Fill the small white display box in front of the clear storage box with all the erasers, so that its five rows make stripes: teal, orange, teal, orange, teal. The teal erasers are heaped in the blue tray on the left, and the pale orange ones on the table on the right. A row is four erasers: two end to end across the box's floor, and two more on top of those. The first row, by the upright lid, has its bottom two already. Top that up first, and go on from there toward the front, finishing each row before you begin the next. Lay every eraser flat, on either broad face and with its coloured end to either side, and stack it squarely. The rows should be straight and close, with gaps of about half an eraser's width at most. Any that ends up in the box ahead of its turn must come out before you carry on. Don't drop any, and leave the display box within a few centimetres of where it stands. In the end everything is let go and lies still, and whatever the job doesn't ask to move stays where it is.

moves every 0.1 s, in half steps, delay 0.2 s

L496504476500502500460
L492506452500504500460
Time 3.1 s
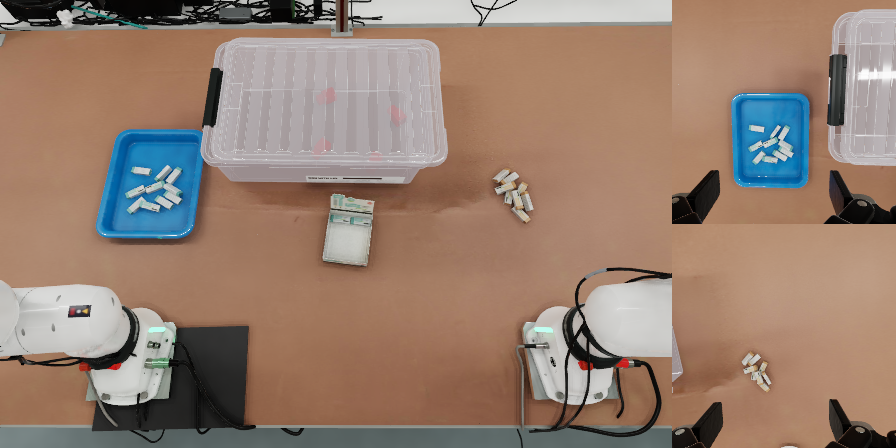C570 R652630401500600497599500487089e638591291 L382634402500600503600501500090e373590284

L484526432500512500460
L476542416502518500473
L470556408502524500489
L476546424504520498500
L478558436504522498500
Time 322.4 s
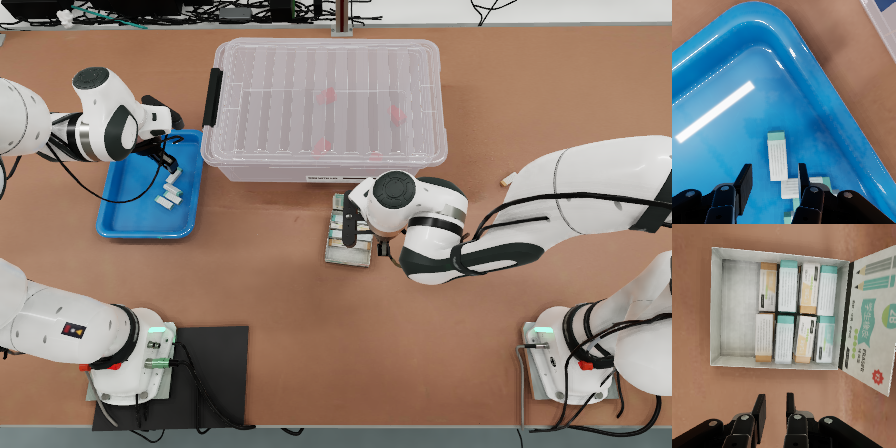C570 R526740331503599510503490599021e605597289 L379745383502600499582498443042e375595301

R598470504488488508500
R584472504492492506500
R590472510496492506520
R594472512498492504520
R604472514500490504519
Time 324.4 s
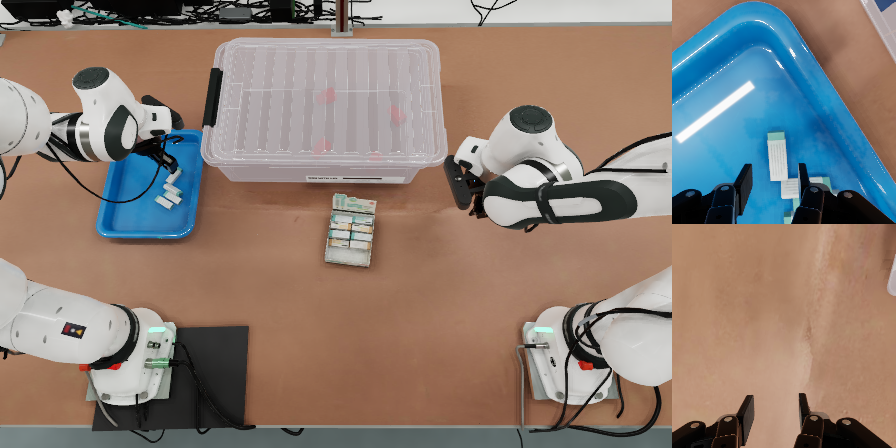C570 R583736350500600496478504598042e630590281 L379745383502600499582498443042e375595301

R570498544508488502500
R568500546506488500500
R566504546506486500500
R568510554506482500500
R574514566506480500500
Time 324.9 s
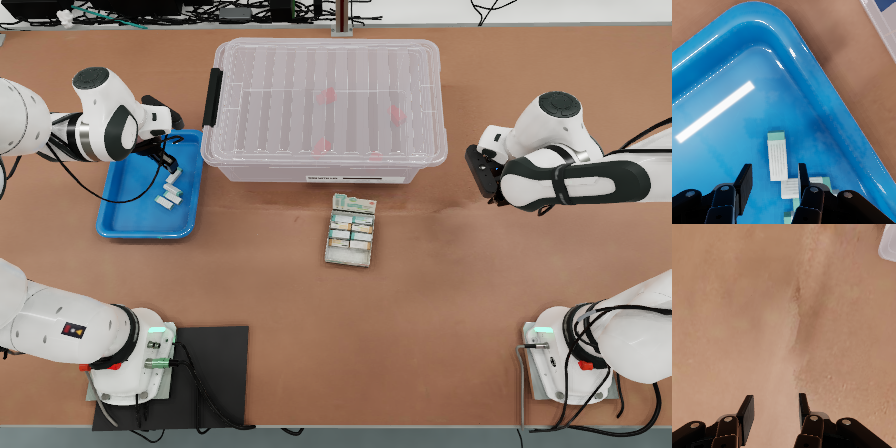C570 R595736357499600497472503596042e632590282 L379745383502600499582498443042e375595301

R562514558504484498500
R560518560504486498500
R556520560504484500500
R556522560504482500500
R556524560502482500500
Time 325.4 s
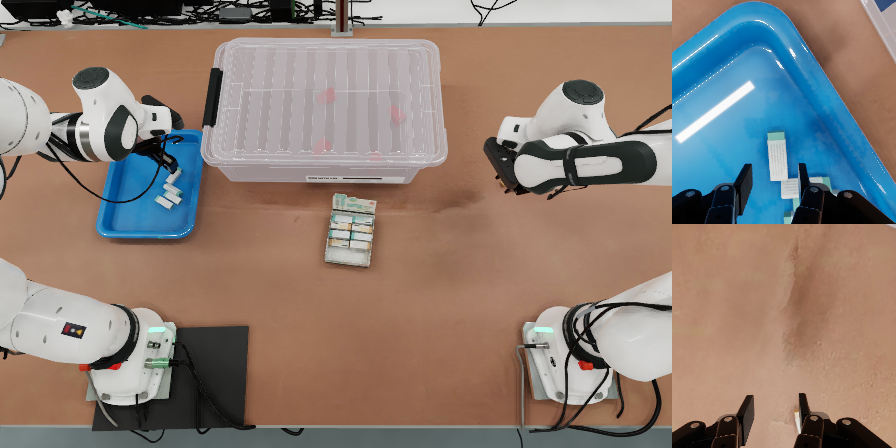C570 R607737366498600497462502592042e633590286 L379745383502600499582498443042e375595301

R552524554502482500500
R546524550504482500500
R532518538504486500500
R528518532504486500500
R524516528504488500500
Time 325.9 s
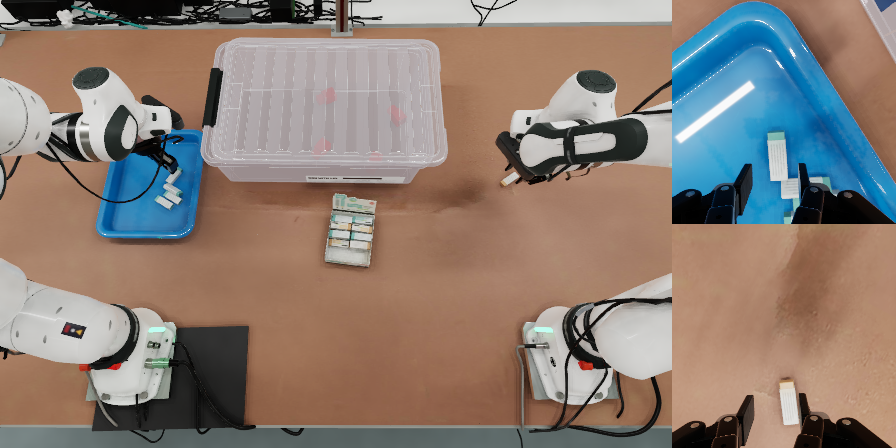C570 R615741374497600497451501587042e630592293 L379745383502600499582498443042e375595301

R522514526504490500500
R522514526504490500500
R520514524504490500500
R520516524504488500500
R518518520504490500500
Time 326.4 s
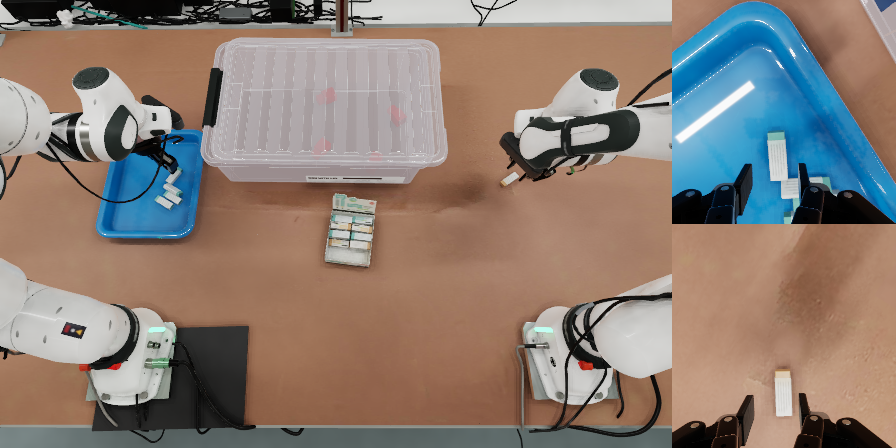C570 R618743376497600496444501583042e629593297 L379745383502600499582498443042e375595301

R516520518504492500500
R512518516504494500500
R508512514
R506508514
R504504514
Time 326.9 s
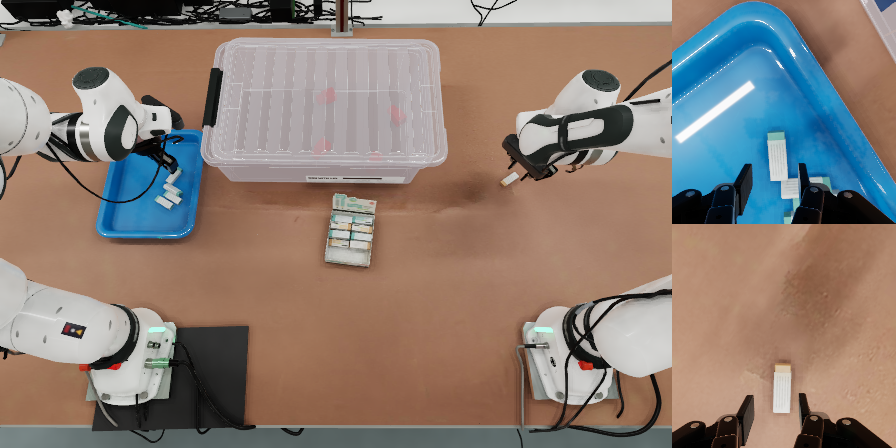C570 R620746378496600496439500579042e628595300 L379745383502600499582498443042e375595301

R504502512
R506502512
R506502508
R504502506
hold
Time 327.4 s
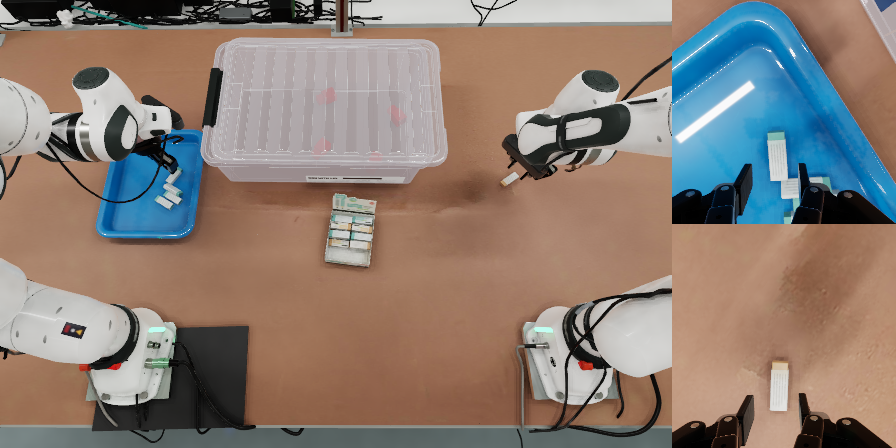C570 R621746379496600497438500579042e627595301 L379745383502600499582498443042e375595301

hold
hold
hold
R496514500
R492528500500504500500
R492528500
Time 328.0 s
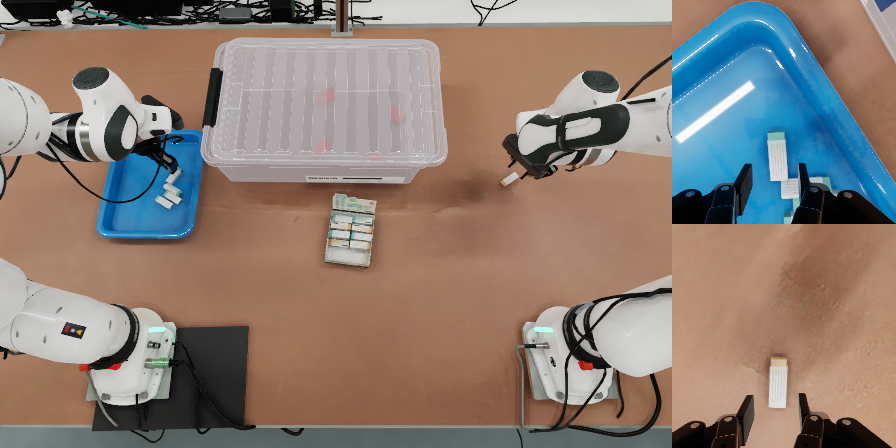C570 R621747379496600498439499579042e627595302 L379745383502600499582498443042e375595301

R496534500
R498532500500504498500
R500522502
R502520502500504498500
R502516502500506498500
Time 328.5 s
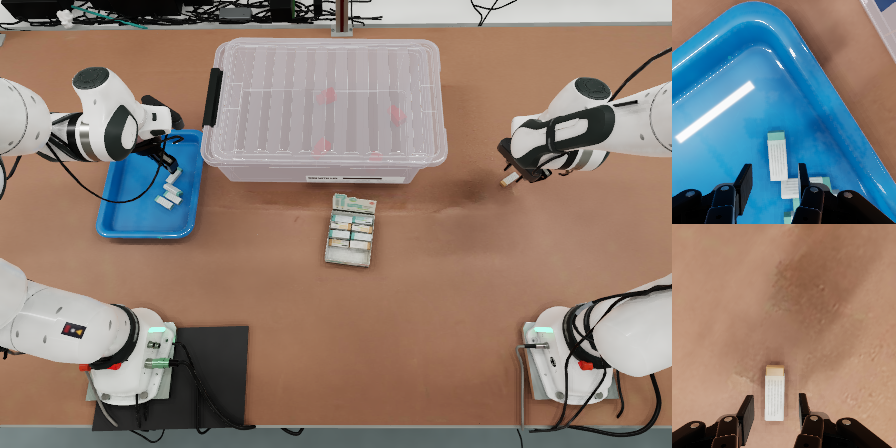C570 R620752379496600498440499580042e625597305 L379745383502600499582498443042e375595301

R500510502
R500512500500506498500
R498514500500506498500
R498516496500506498500
R500516494498506498500
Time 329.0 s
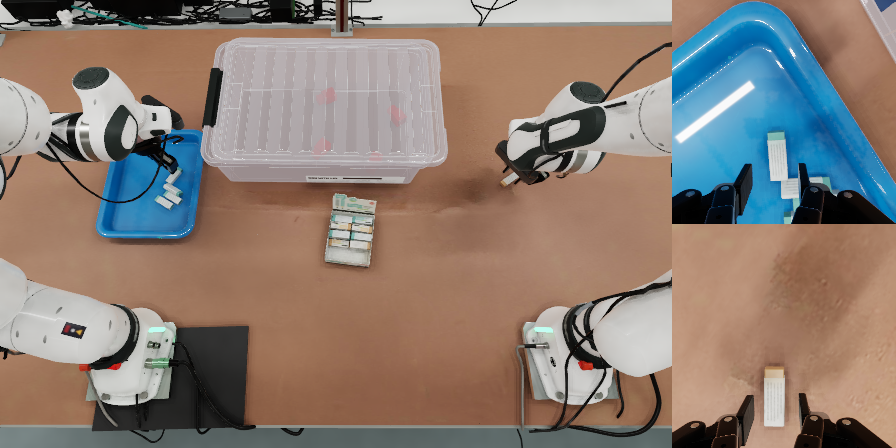C570 R620755379497600498441500581042e623599308 L379745383502600499582498443042e375595301

R500512496498506498500
R500506498500506498500
R498502500500506498500
R498498500500506500500
R496498500500506500500
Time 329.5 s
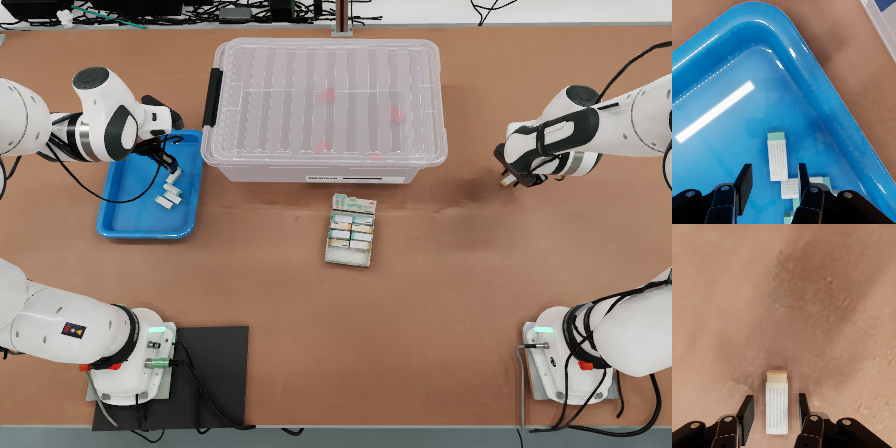C570 R620757379498600498441501581042e622600310 L379745383502600499582498443042e375595301

R496498500500506500500
hold
hold
hold
hold
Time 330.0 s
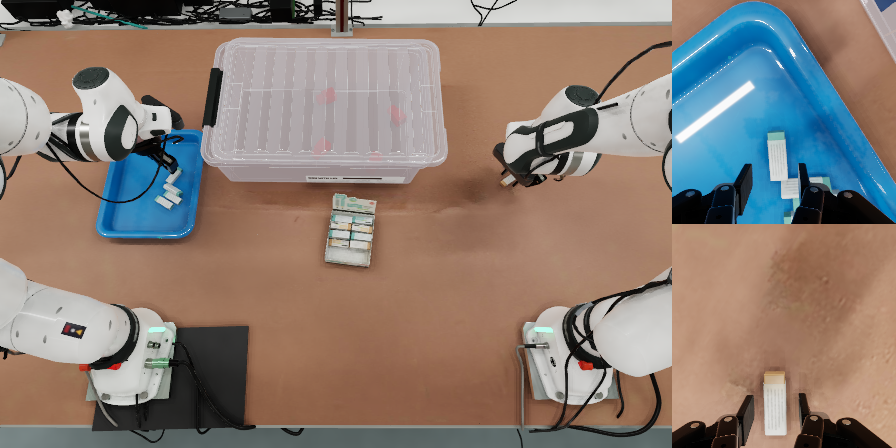C570 R620757379498600498443501582042e622600310 L379745383502600499582498443042e375595301

hold
R502498498500500500460
R502500498500500500460
R502498498500500500461
R500498498500500500477
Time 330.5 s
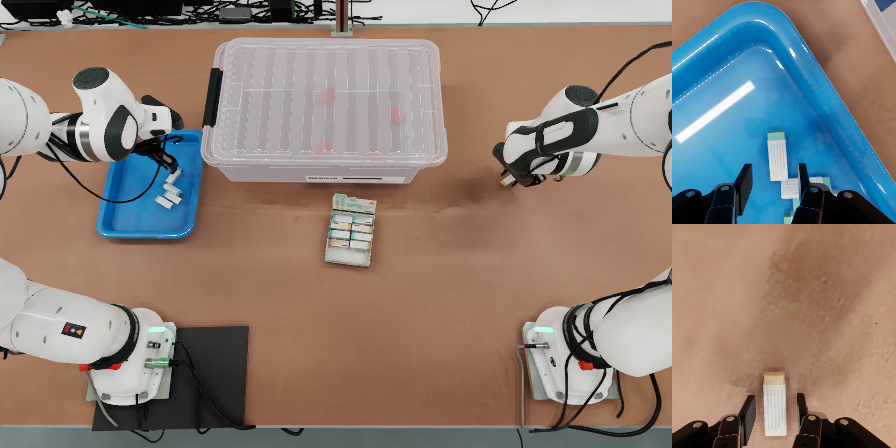C570 R620757379498600498444501583031e622600310 L379745383502600499582498443042e375595301

R500498498500498500482
R500500498500498500482
R500474498500500500482
R502448498
R482412480
R462382458500504500490
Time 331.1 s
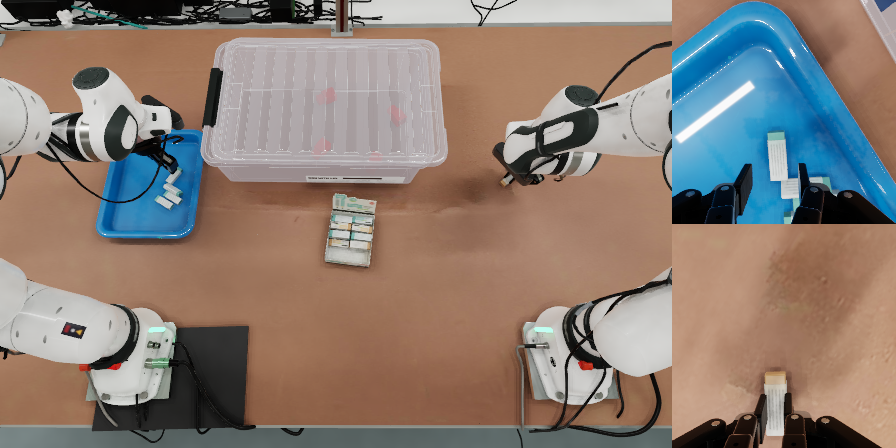C570 R620757379498600498444501583018e623599308 L379745383502600499582498443042e375595301

R440396434500508502490
R426422412500510504490
R426454398500510504490
R444478412498508502490
R446486418498508500490
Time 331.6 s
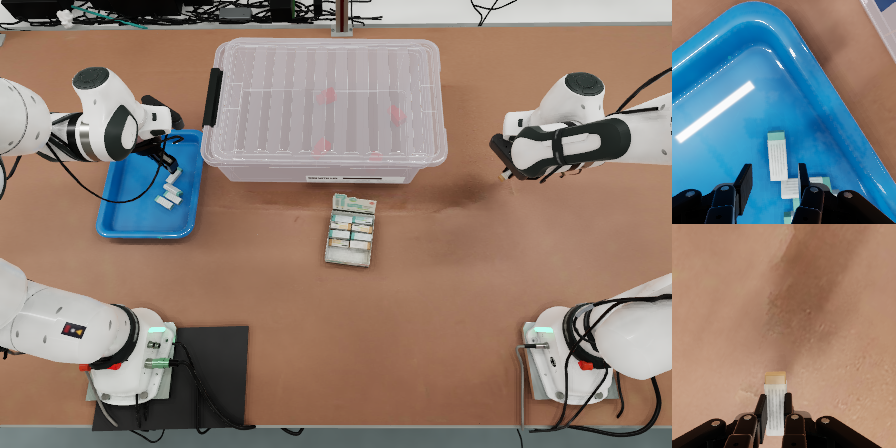C570 R612743374499600499448501585018e628593296 L379745383502600499582498443042e375595301

R444488422500508500490
R436486420500510500490
R444486430500508502490
R442484430502508502490
R442482430502508502490
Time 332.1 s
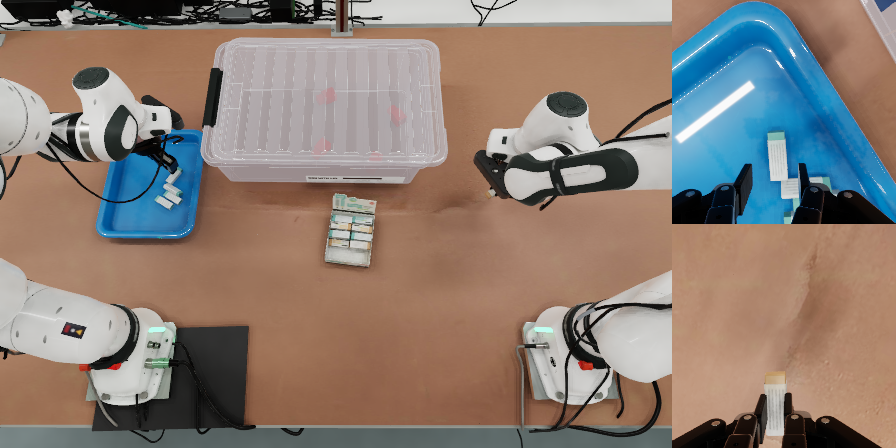C570 R601742361500600498453502588018e630591288 L379745383502600499582498443042e375595301

R436482424502510502490
R446482434502508502490
R442484434504508502490
R438484436504510502490
R430484432506510502490
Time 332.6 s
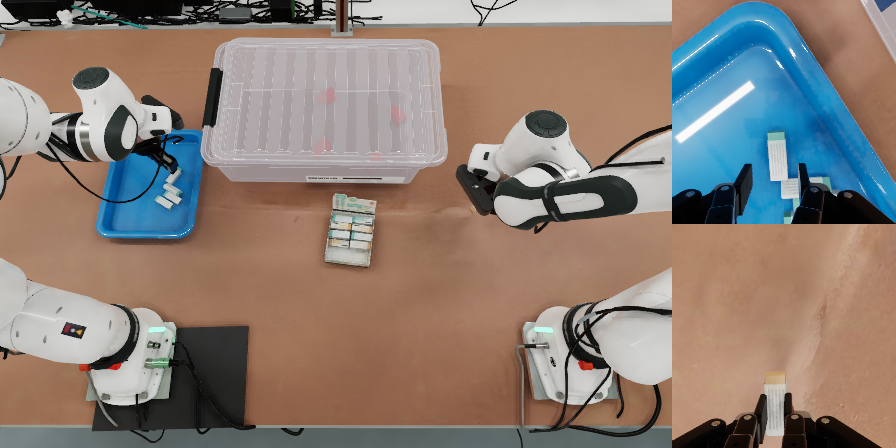C570 R590741351500600498459502591018e630590283 L379745383502600499582498443042e375595301

R440486442504508502490
R436486446506508502490
R432486450506510502490
R424486448508510502490
R434486456506508502490
